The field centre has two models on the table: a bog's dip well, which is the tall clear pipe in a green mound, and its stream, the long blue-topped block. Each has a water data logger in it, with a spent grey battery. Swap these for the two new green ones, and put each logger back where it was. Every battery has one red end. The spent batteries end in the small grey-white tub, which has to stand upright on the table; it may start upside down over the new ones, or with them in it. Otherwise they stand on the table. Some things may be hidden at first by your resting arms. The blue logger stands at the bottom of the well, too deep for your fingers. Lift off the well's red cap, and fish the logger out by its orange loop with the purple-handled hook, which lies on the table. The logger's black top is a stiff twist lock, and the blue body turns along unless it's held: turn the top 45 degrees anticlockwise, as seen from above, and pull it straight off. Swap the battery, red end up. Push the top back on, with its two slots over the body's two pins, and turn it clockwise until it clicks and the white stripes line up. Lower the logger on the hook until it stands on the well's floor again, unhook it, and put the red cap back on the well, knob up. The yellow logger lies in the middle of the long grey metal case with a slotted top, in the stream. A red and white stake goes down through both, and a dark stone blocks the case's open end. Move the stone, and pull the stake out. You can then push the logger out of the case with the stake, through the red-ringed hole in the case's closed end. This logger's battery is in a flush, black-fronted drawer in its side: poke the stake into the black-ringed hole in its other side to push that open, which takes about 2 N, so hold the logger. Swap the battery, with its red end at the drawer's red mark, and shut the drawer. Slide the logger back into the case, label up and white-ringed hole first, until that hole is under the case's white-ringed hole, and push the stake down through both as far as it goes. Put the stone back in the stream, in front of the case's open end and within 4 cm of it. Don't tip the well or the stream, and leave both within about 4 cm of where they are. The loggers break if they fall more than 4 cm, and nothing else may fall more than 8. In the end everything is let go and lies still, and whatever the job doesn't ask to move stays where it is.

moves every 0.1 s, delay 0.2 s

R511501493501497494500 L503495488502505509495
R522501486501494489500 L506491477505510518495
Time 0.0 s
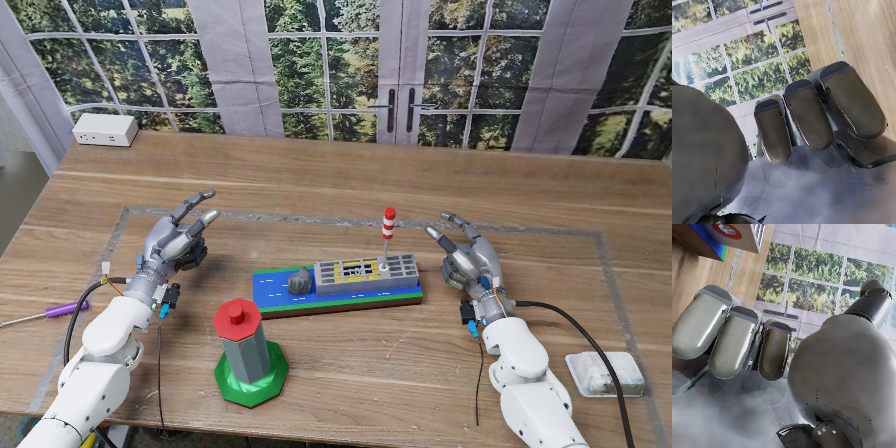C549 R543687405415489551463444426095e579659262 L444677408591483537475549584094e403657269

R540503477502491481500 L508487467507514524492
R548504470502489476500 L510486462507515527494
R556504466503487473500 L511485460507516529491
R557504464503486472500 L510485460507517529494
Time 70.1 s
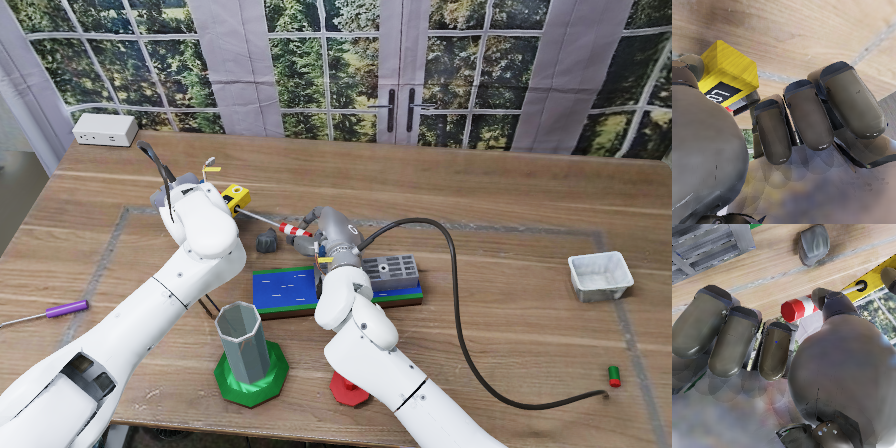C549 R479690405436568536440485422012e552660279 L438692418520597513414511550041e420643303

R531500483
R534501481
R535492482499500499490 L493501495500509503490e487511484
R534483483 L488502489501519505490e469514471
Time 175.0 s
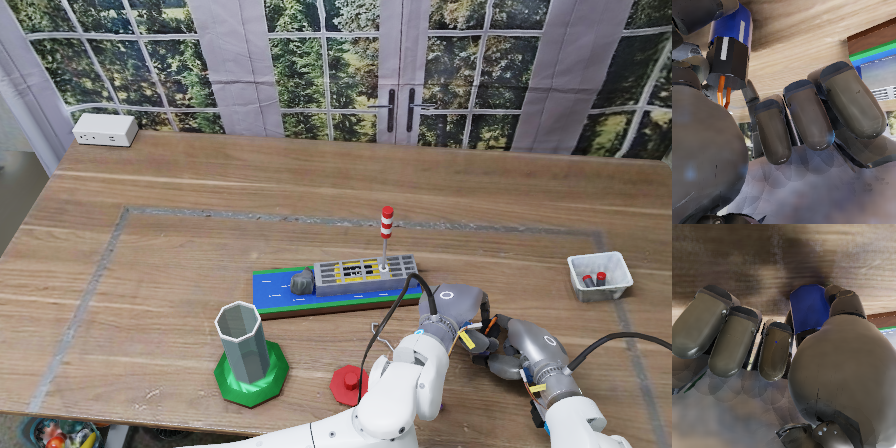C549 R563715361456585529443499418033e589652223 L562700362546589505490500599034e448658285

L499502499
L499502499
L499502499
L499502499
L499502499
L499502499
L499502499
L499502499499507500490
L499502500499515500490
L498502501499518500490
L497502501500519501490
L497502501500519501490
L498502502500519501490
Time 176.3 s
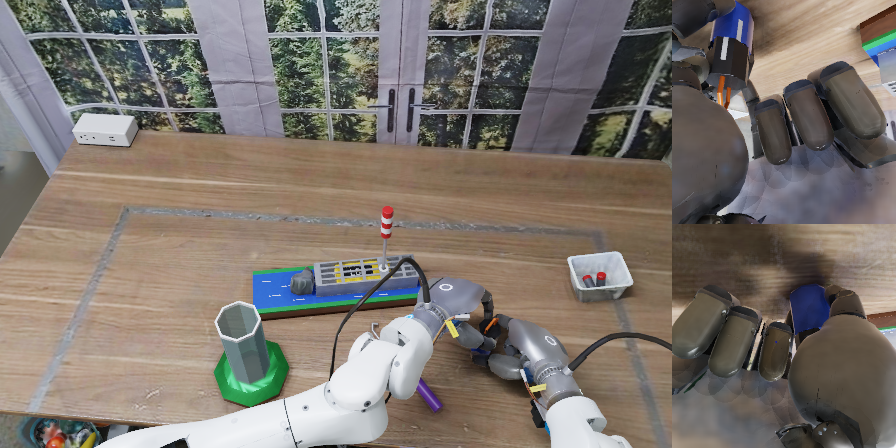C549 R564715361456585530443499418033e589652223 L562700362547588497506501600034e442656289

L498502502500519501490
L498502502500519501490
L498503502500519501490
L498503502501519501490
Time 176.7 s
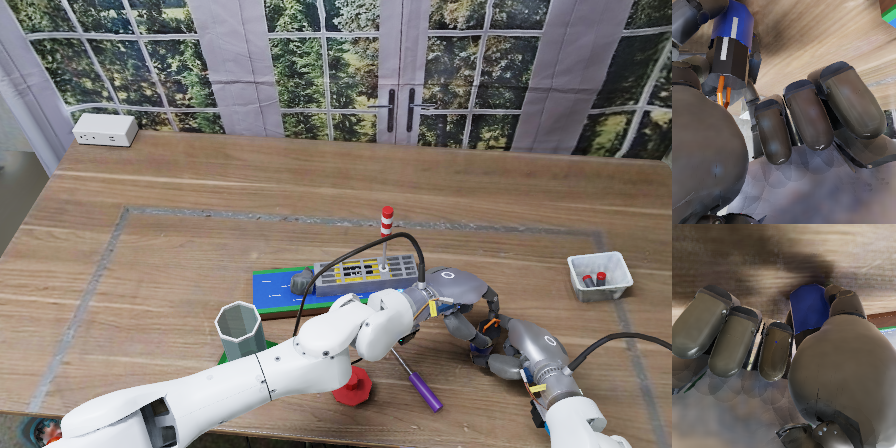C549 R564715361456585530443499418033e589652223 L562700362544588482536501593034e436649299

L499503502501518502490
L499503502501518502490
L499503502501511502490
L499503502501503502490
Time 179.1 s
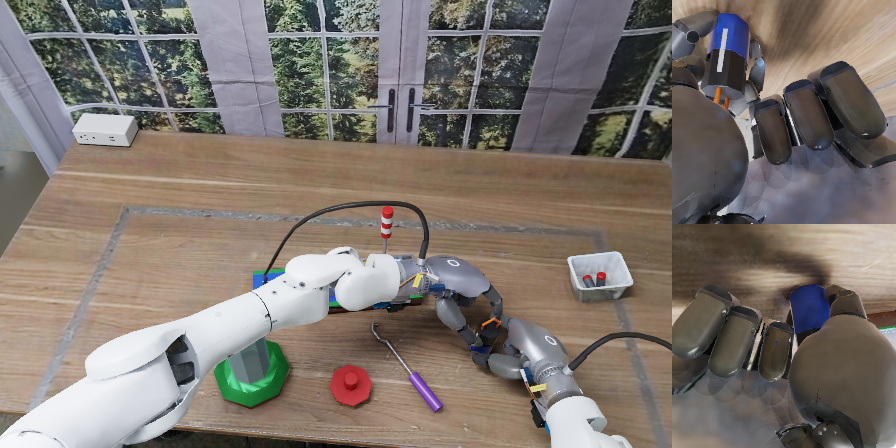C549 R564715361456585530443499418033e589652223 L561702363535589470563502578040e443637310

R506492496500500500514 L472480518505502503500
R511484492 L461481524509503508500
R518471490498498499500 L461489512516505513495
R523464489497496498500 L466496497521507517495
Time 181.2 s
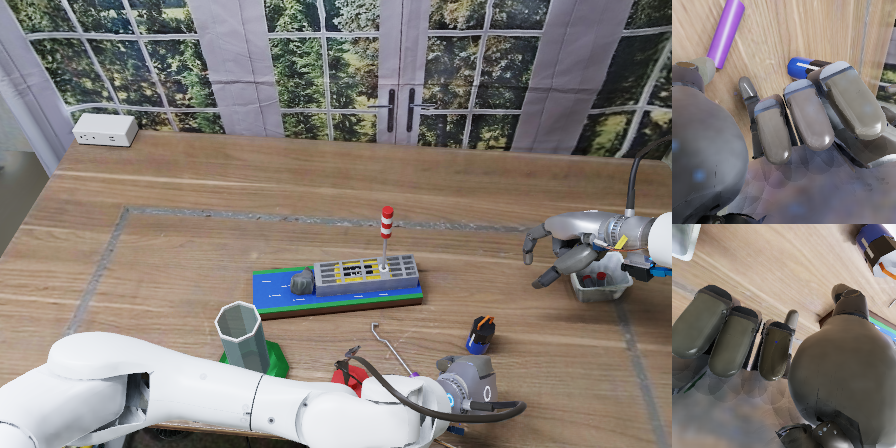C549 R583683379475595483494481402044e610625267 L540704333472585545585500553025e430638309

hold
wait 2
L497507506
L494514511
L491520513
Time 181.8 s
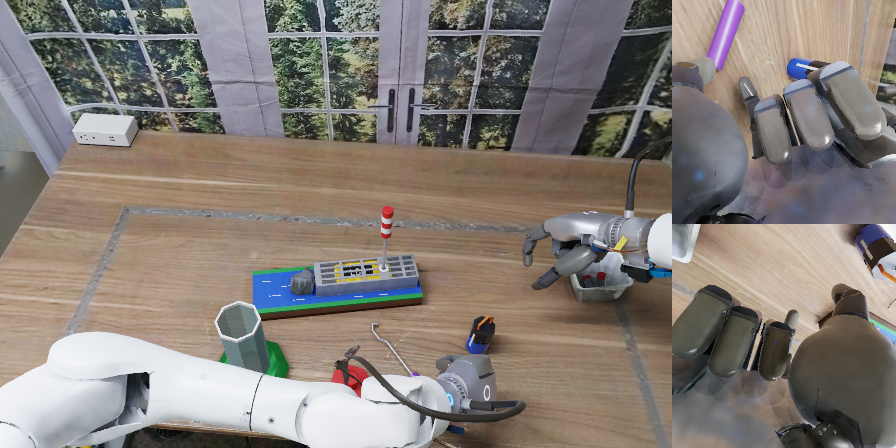C549 R583683378475595483494480402044e610625267 L540705333472585545585500553025e430638309

L491522511
L493519508
L495515505
L497510503
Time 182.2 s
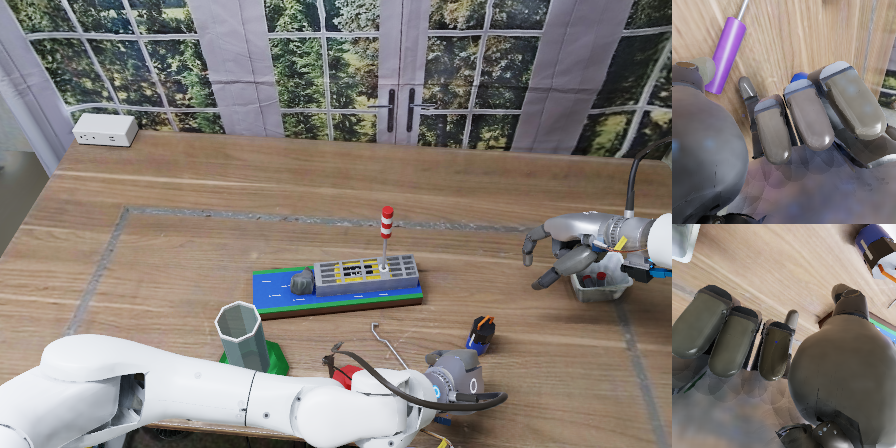C549 R583683378475595483494480402044e610625267 L537711338472584545585500553025e428639309

L498509502
L499505500499500500476
L500503499499500500476
L501501498500500499488
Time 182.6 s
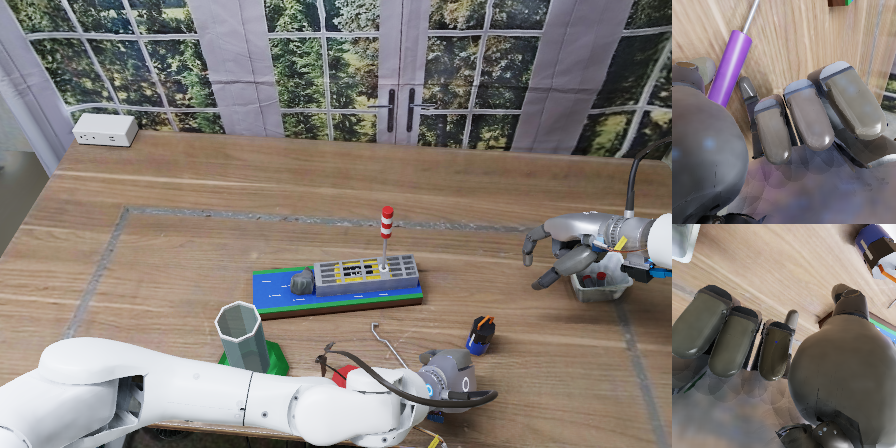C549 R583683378475595483494480402044e610625267 L536715340471584545584500554020e428639308

L501501498500500499488
L500501498499500500488
L500501497
L501501498
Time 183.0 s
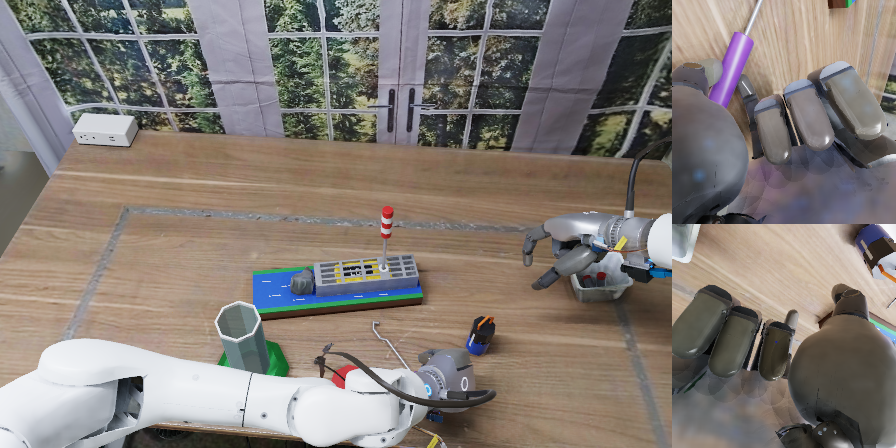C549 R583683378475595483494480402044e610625267 L536715341472585545584499554015e428640308

L501501498
L500501498
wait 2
L500487499
L501474499500500499490
L511455506497496491490
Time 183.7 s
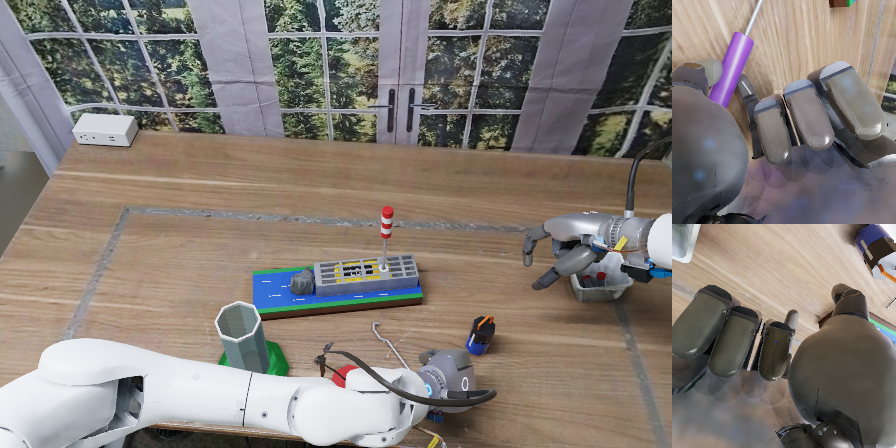C549 R583683378475595483494480402044e610625267 L536715340471585544584501554015e427639308

L520443512493491484490
L526438517490488478490
L530439517488486474490
L527442518486485472490
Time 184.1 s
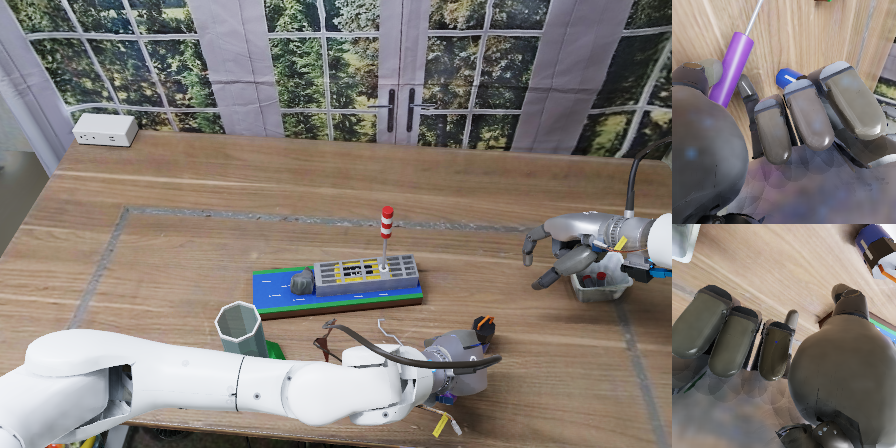C549 R583683378475595483494480402044e610625267 L541700339480592534580495560015e425637309

L525444517486485472490
L520446520486484473490e501519484
L518447519485485473490e505521481
L515449518485485473490
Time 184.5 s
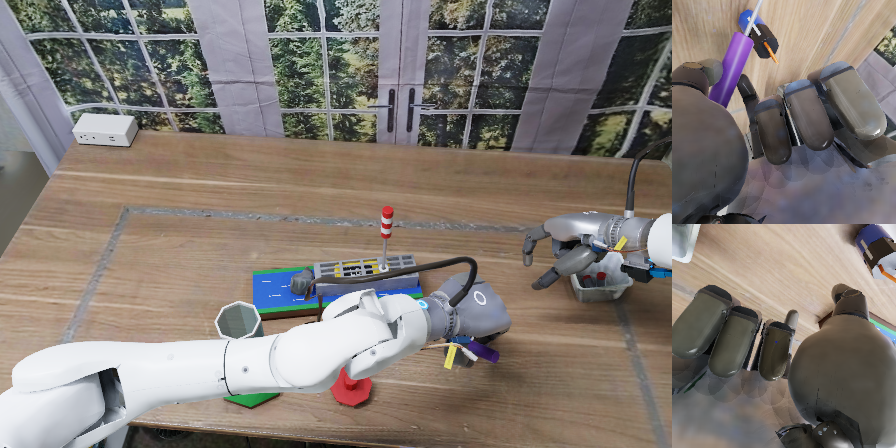C549 R583683378475595483494480402044e610625267 L552679344511599512562484577015e424641306

L512451520486484473490
L510455519485485473490
L508457518485485473490
L506462519485484473490
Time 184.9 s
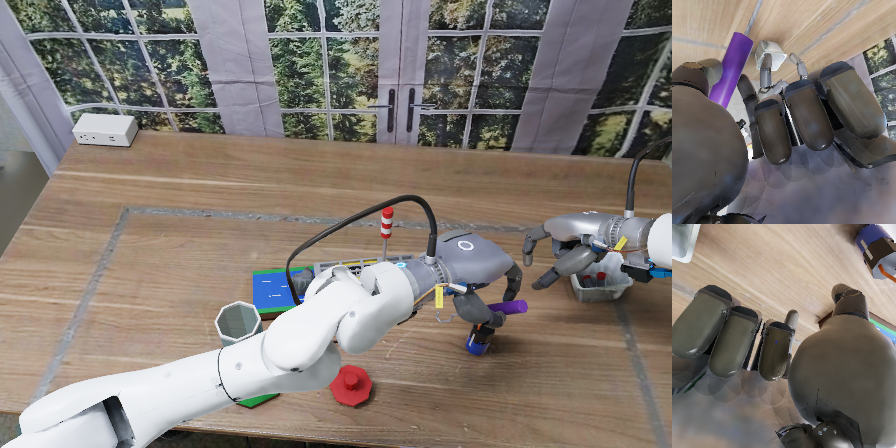C549 R583683378475595483494480402044e610625267 L558660350546589496539484591015e427649298

L506467518485485473490
L505482514486487477490
L504494513488489481490
L502501508493493490490
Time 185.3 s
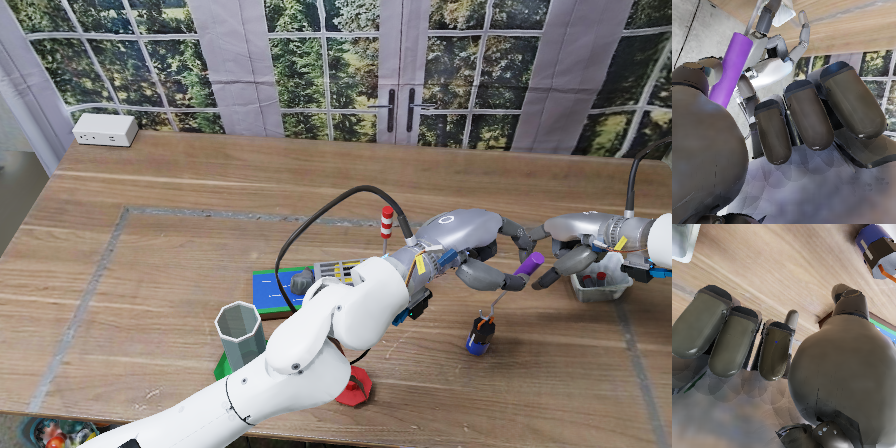C549 R583683378475595483494480402044e610625267 L563645356576564491517494598015e434658287

L499502505498497497490
L498498504
L497498505
L498498504
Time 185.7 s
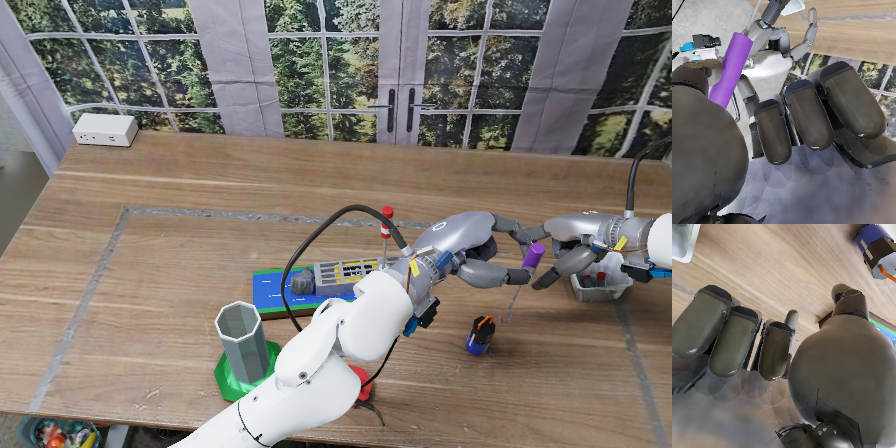C549 R583683378475595483494480402044e610625267 L564645357584553491509502600015e439662280

L498498504
L498498503
L499499502
hold
hold
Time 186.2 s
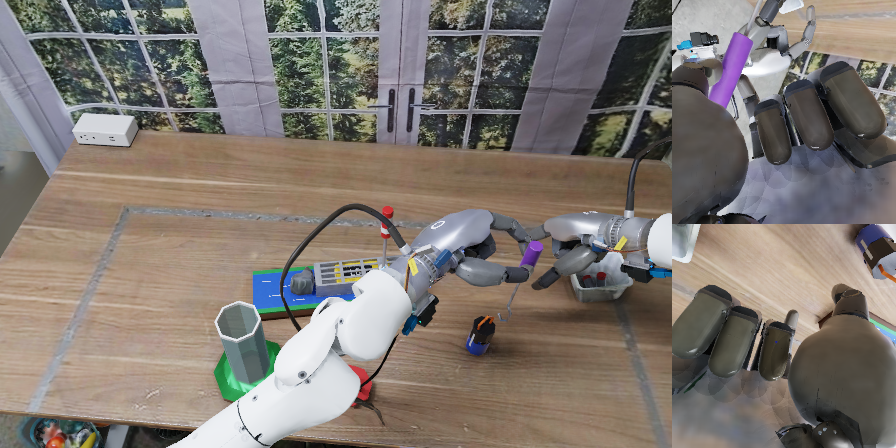C549 R583683378475595483494480402044e610625267 L564645358584553492509501600015e439662280

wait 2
L501510501500502500490
L501520501501503500490
L499525502
L498525501
L499521500
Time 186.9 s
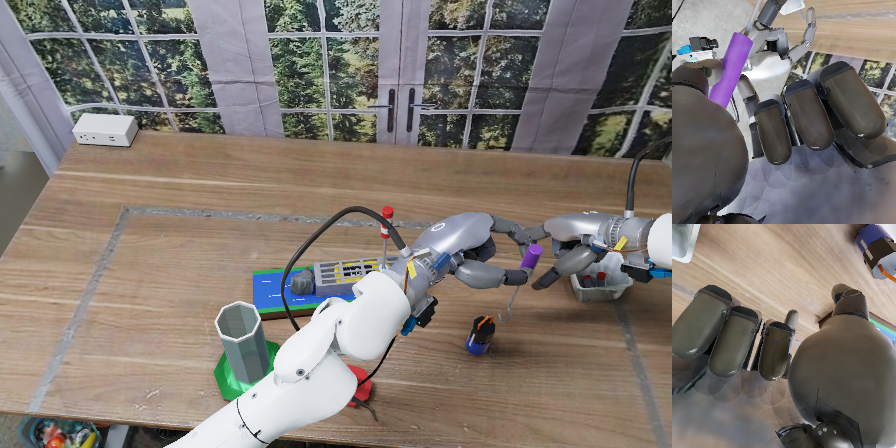C549 R583683378475595483494480402044e610625267 L564647358584553491511500599015e438662280

L500521499
L498514502
L496509504
L494504508
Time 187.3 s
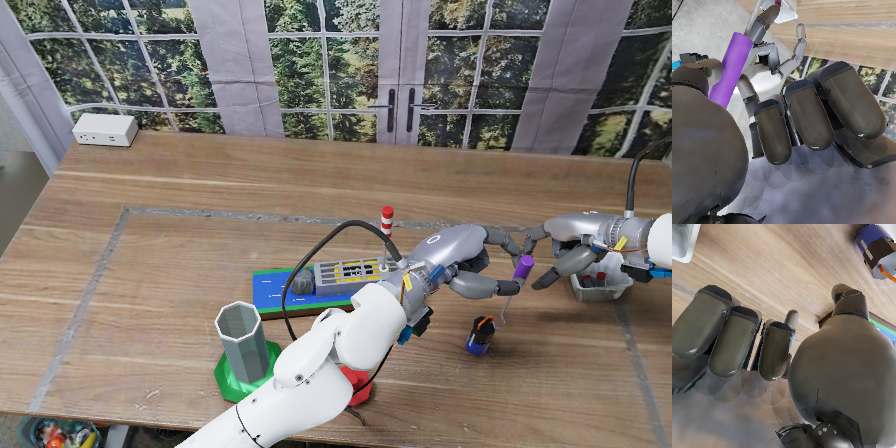C549 R583683378475595483494480402044e610625267 L564655359584553491511500599015e437663278

L493502511
L494498509
L496495505
L498490502
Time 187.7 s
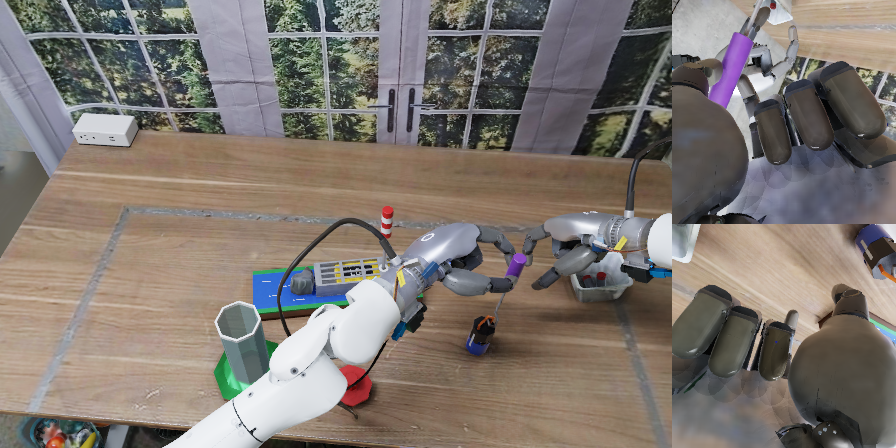C549 R583683378475595483494480402044e610625267 L562657362584553491511500599015e436662279

L499486500
L500484500
L501484499
L501489499
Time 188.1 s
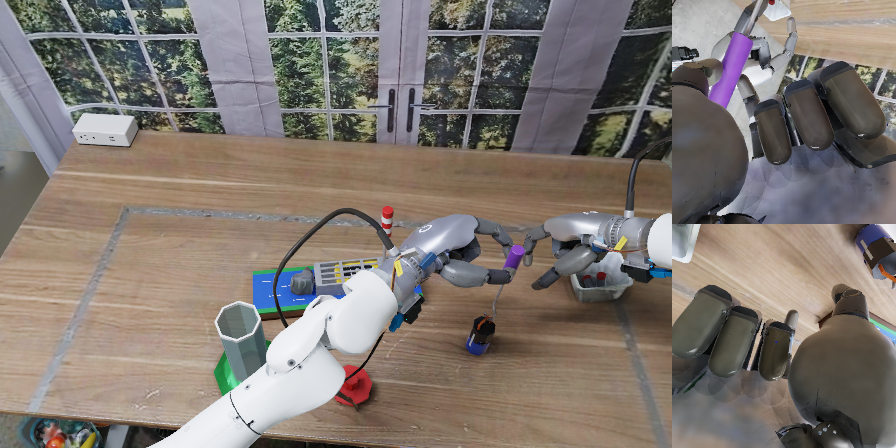C549 R583683378475595483494480402044e610625267 L561653363584554491511501599015e436662281

L501493499
L500497499
L500498500
hold
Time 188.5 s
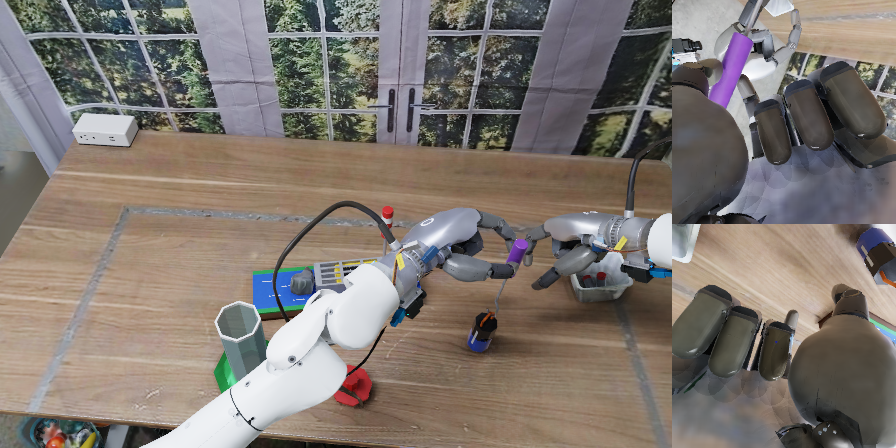C549 R583683378475595483494480402044e610625267 L561650363584554491511501599015e437661282

hold
hold
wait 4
L489494498
L478487496
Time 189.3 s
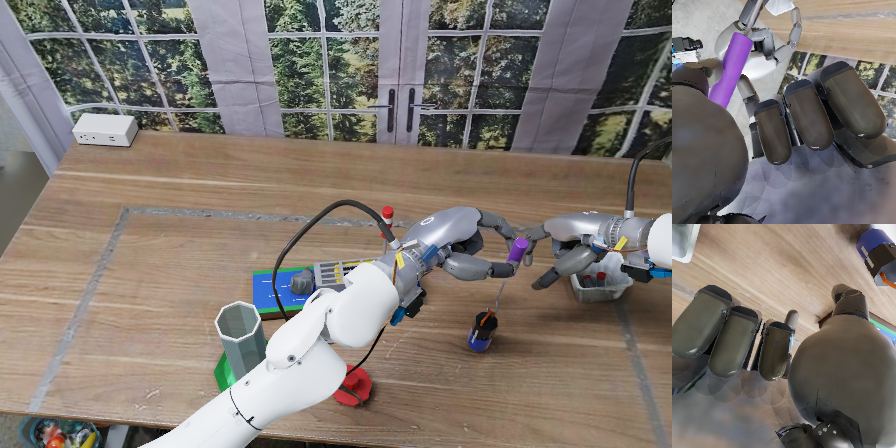C549 R583683378475595483494480402044e610625267 L561650363584554491511500599015e437661282

L465479496500497500490
L459477495500497500490
R490502493500498501500 L458475494500497500490
R481504487501495503500 L457475495500497500490
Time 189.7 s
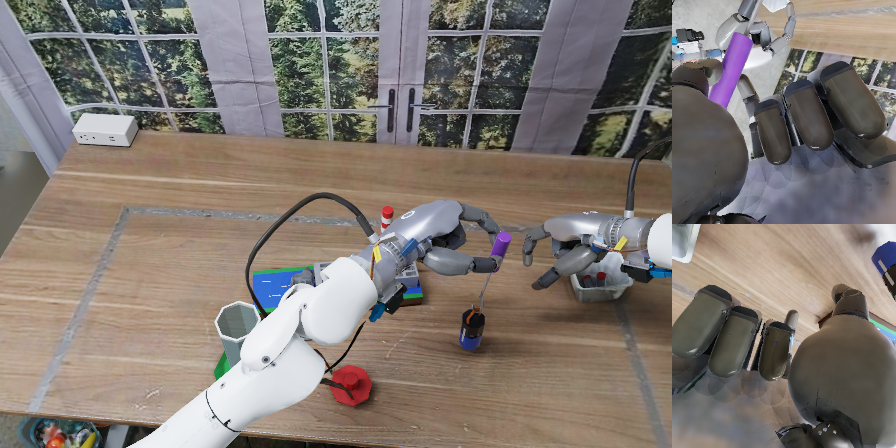C549 R583683378475595483494480402044e610625267 L552644362584554491510501600015e431662280

R473506481502493504500 L457474494500497500490
R471507478502493504500 L456475495500497500490
R469507476501493505500 L457475495500497500490
R469508476501493505500 L457475495500496500490
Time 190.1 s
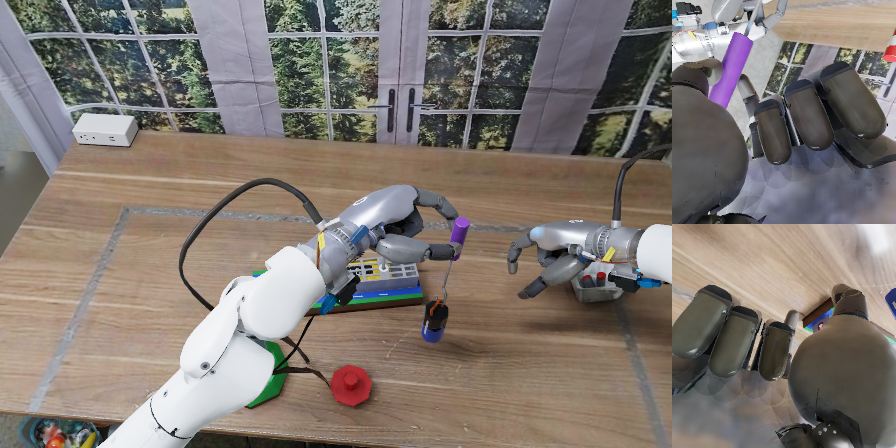C549 R577684375472595483500482402044e610626265 L538635360584554493507501600015e422662277

R468508478501493504500 L457475495501496500490
R467508479502493504500 L457475495501497500490
R466508481502493505500 L456475495500497500490
R466509481501493505500 L455475496500496500490
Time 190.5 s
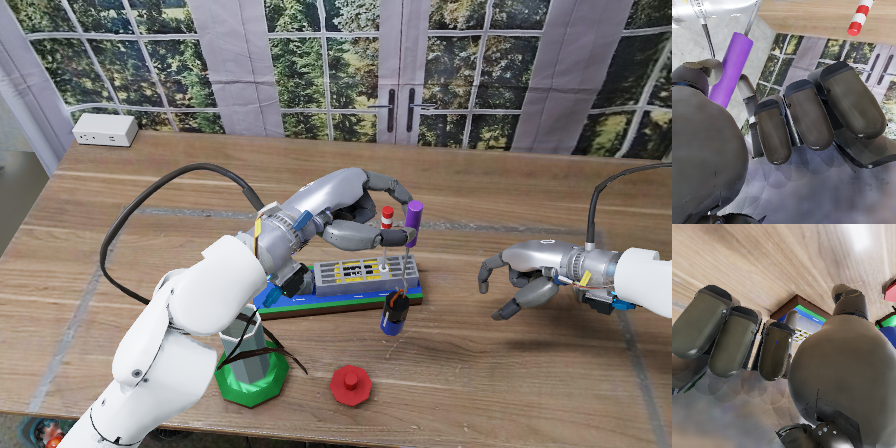C549 R562687365468593482513485402044e610629259 L519624357584554497503501600015e413660274

R465509482501493504500 L455475496500496500490e478492494
R464510482501493504500 L456475496500496500490e479491494
R463510483501494505500 L455474497501496501490
R463510484501494505500 L455474496501496501490
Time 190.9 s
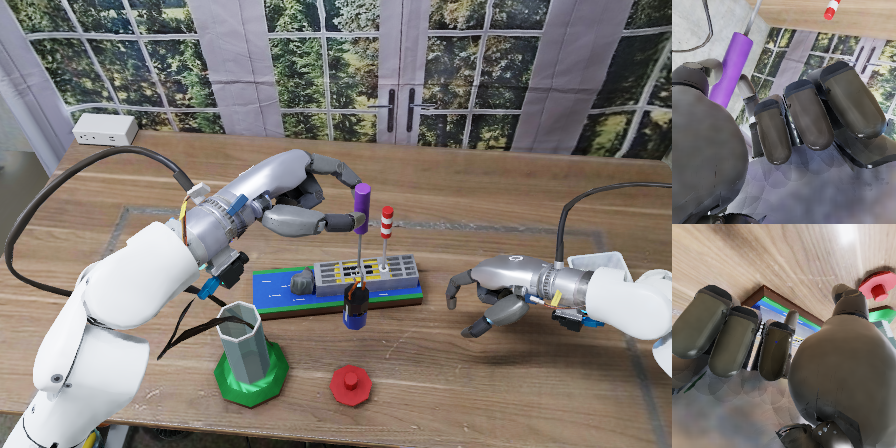C549 R549690359464592481523489403044e609632257 L503614355585553498500503600015e406658272

R462510485501494504500 L455474497501496500490
R462509486501494504500 L455474496501496500490
R462507487502493505500 L458480497501496500490
R462508488502493505500 L462485498501497500490
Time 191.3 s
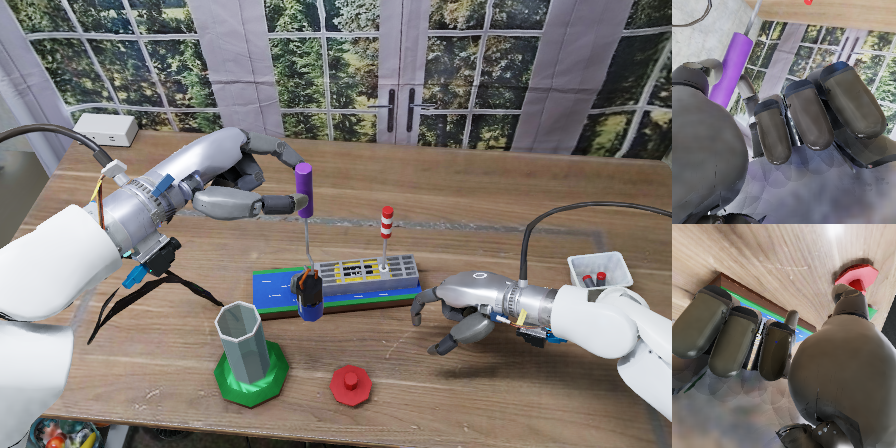C549 R534694354461590480531493405044e605638257 L486605353584554501497502600015e400655271

R463509488501494504500 L468493498
R463508488501494504500 L471498499
R468506489502495504500 L473503499
R472505491501496504500 L474506498
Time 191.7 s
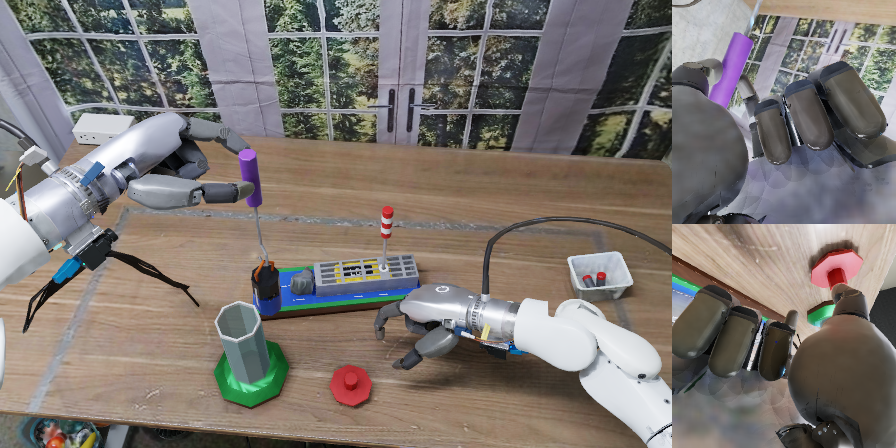C549 R520697349458588479540497408044e601643258 L473599351584554504495501600015e398655268

R485503495500497502500 L475507499
R494501498 L476506498
L485504500
L493502501
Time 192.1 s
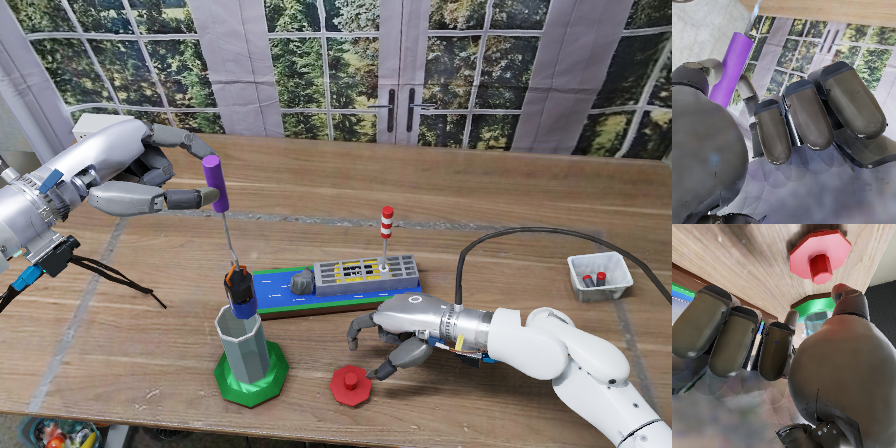C549 R511699346455586477545500411044e598646260 L465601350584554504495501600015e398656263

L499502500
hold
hold
hold
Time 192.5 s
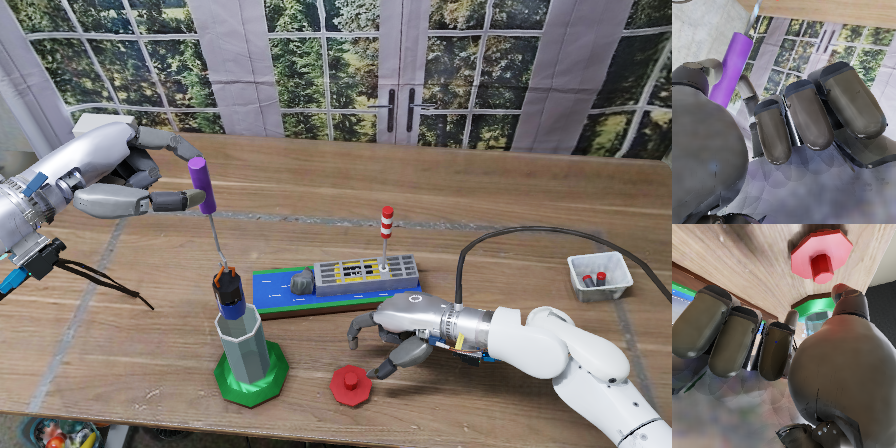C549 R511699347455587477545500411044e598646260 L461601350584554504494501600015e398657261

hold
hold
hold
hold
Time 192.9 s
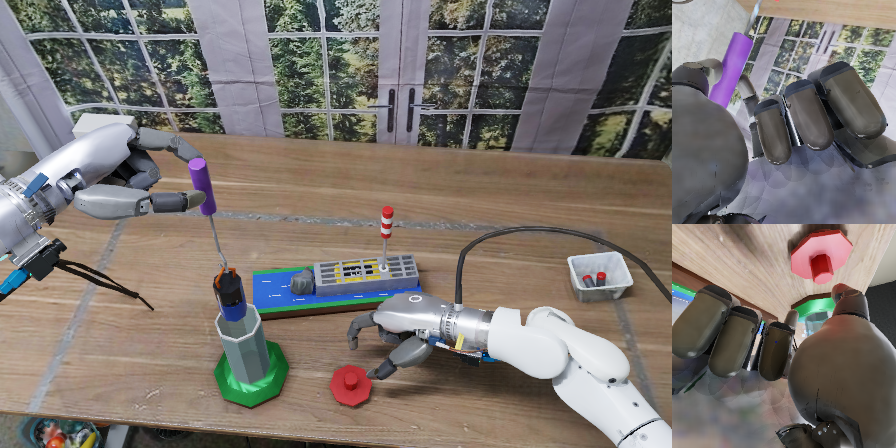C549 R511699347455587477545500411044e597647260 L461602350584554504494501600015e398657261

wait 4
R497508497 L500507500
R493516493 L500513501499501499490
R489522489 L500521501
R487523489499501500500 L500525501
R488521491 L501529499
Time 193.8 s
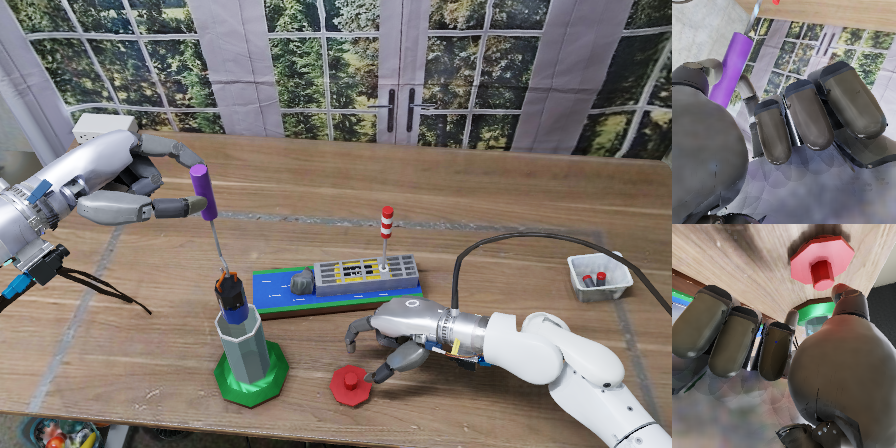C549 R509702346456587478545500411044e596648259 L461605351584554503495502600015e400658258

R489519492 L501530499
R494511495499500501460 L501532499
R498504497499500501460 L500533500
R500501500499500500484 L500537500
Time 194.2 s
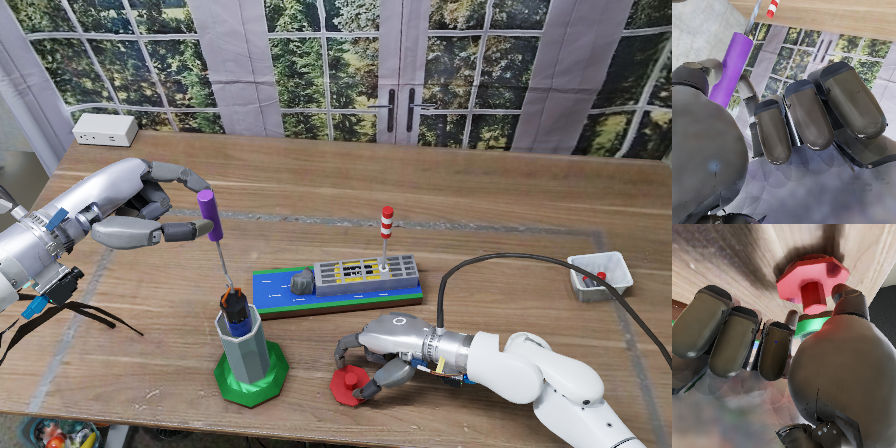C549 R505710343455587478544500410032e594651258 L461615351584554504495502600015e404661249

R500501500499500500484 L500539500
R500501500500500500484 L501541499
L501541499
L500541500e503498480
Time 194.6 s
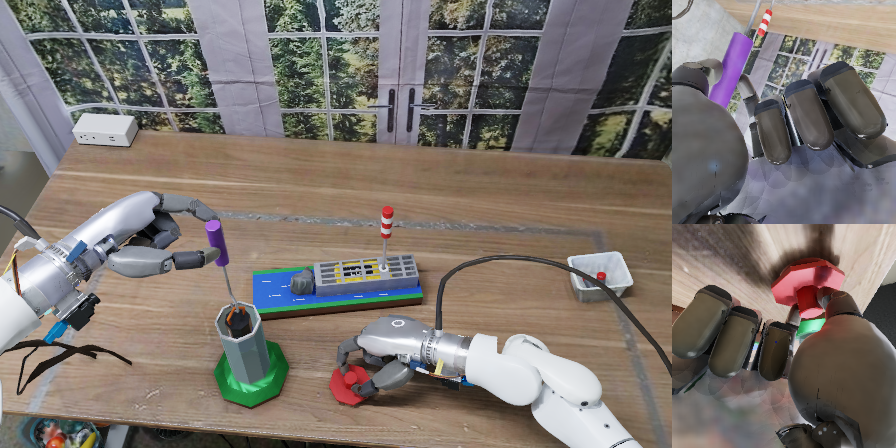C549 R505710343455586478544500410019e593651258 L460629351584554504495501600015e407663239

L500540500e501498483
L501534499
L501526499
L501517499
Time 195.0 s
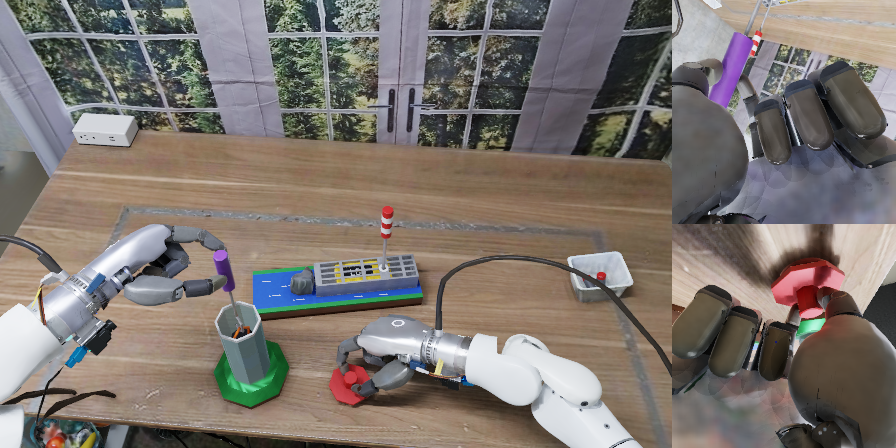C549 R505710343455586478544500410019e593651258 L460644351584553504495502600015e409663232

L501513499
L501512499
L501512500
L502511499
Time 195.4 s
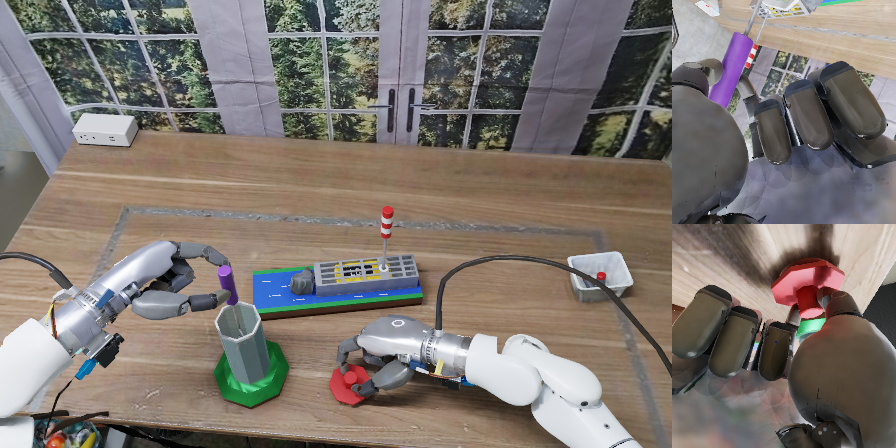C549 R505710343455586478544500410019e593651258 L460651351584553503495502600015e410663230

L503510498
L505506495
L507503492
L507497492
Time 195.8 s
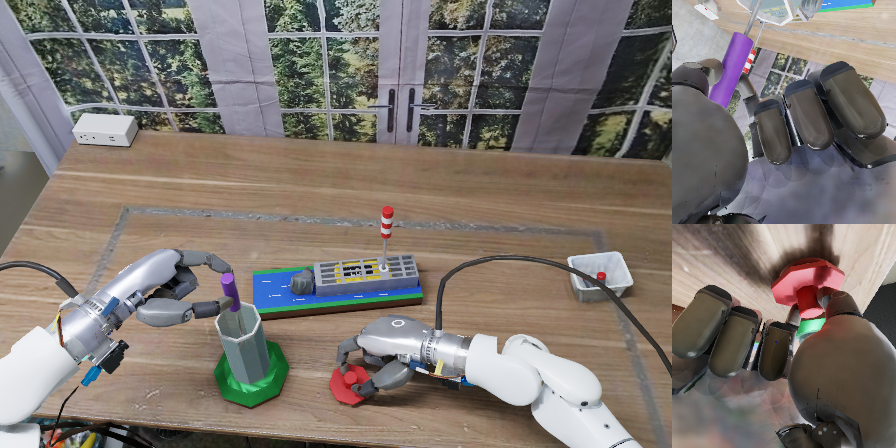C549 R505710343455586478544500410019e593651258 L461655351585553503495502600015e411663229

L505492495
L503486498
L502482499
L500479500
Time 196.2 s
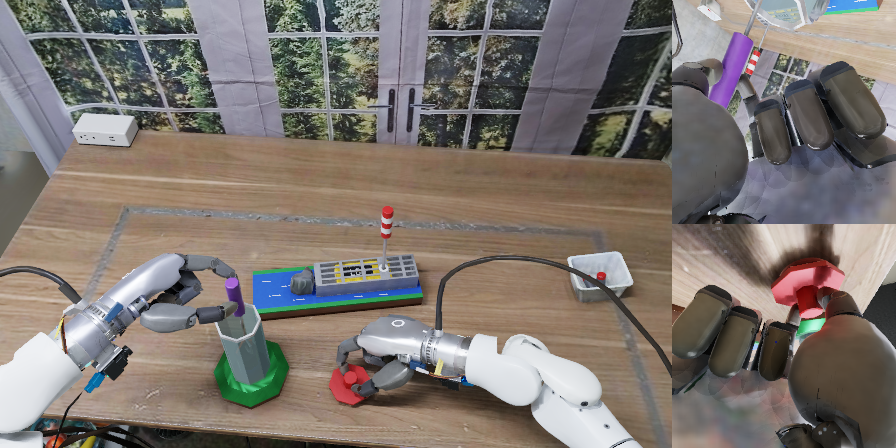C549 R505710343455586478544500410019e593651258 L462654349585553503495503600015e412662227

L499478501
L498471503
L497466504
L496458504
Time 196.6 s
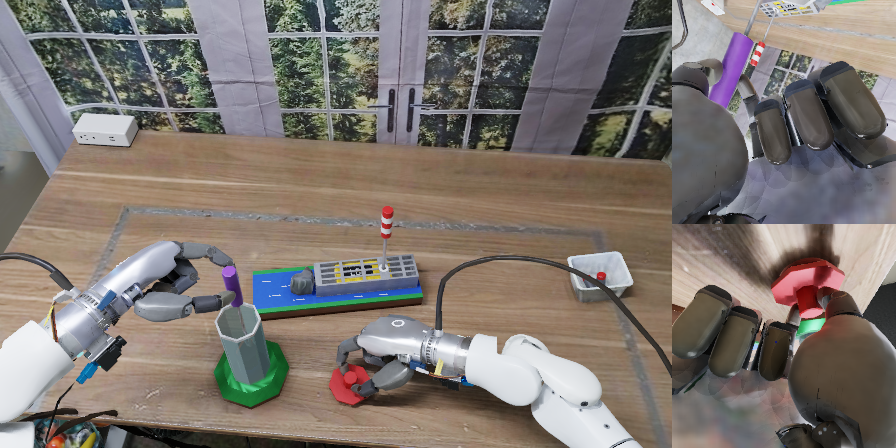C549 R505710343455586478544500410019e593651258 L463648348585553503495503600015e411662228

L497455504e483496523
L498459503e483495522
L499467502
L499482501
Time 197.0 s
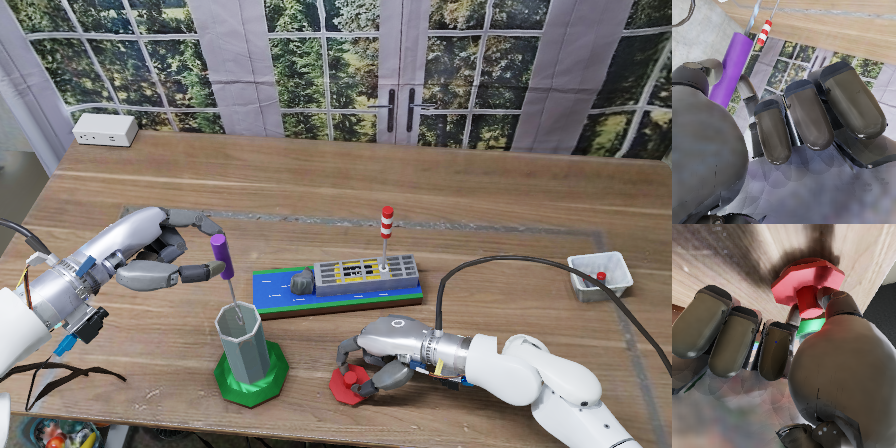C549 R505710343455586478544500410019e593651258 L461633350585552502495504600015e407662236

L500492500
hold
hold
hold
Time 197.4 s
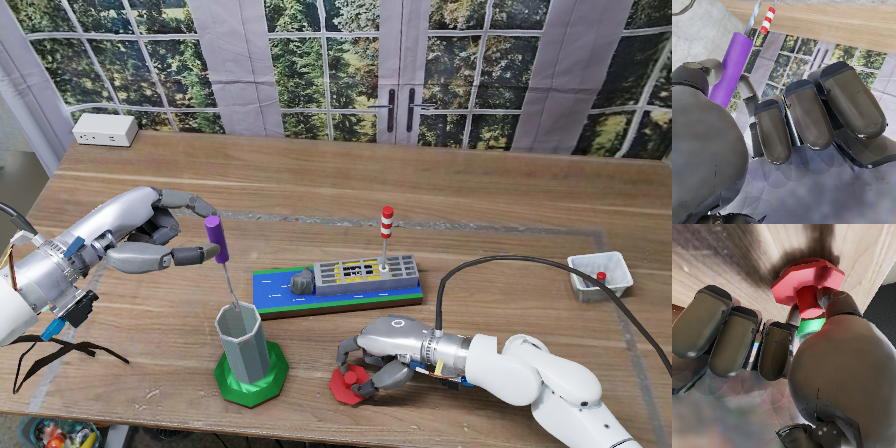C549 R505710343455586478544500410019e593651258 L461625351585553503495503600015e404661241

R500488500 L491508503499500505490
R499476500 L481516506498499510490
R492457503501500500490 L466528512497497517490
R486445506502500500490 L458535514497497521490
R476437506504500499490 L452540517496497523490
R471436506504500498490 L451543517495497524490
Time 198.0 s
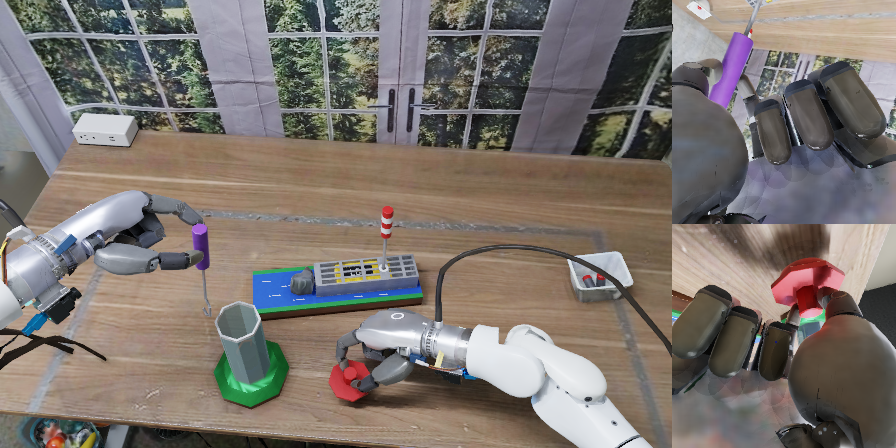C549 R504702342457587476544497410019e595649257 L452633353574567503492504600015e397657242

R466432506504500499490 L451544517495497524490
R466432508505500499490 L451544516495498524490
R462434507505500499490 L452545515495498524490
R459437506505499499490 L453546515495497524490
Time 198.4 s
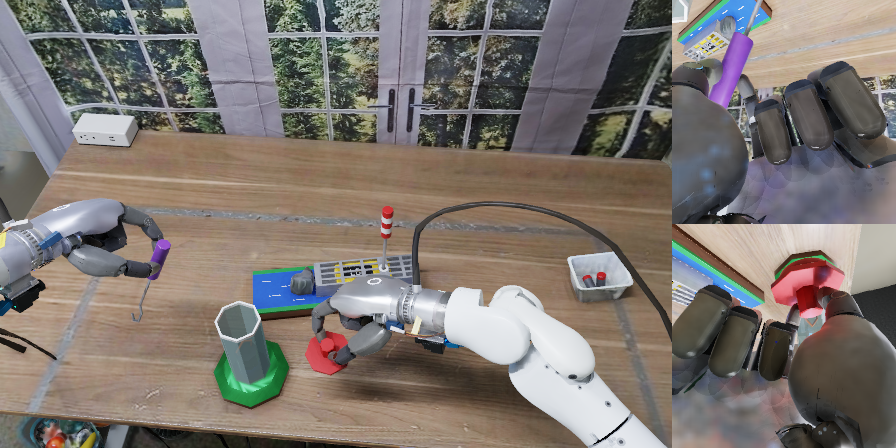C549 R495683344460589478542496409019e595648260 L435648360551586502487506599015e387650244

R448452506504499499490 L454546515495498523490e481476509
R440466508504499499490 L454547514494498523490e482476511
R441481503503498499490 L453548514494498523490
R448489502503498499490 L455547513495498523490
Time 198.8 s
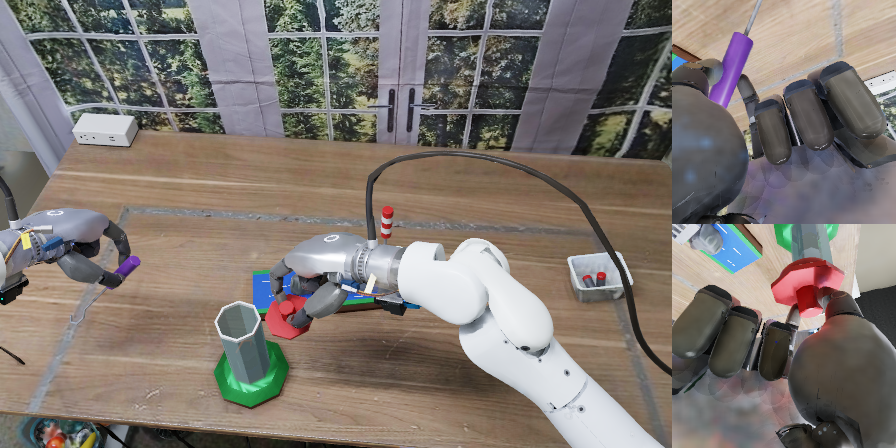C549 R478662348464592483540499408019e586650275 L413668368515599498480505598015e379640248

R466501501 L454547513495498523490
R480507499 L455547513494498522490
R493506500 L454547514494497522490
R496499499 L454546514495497521490
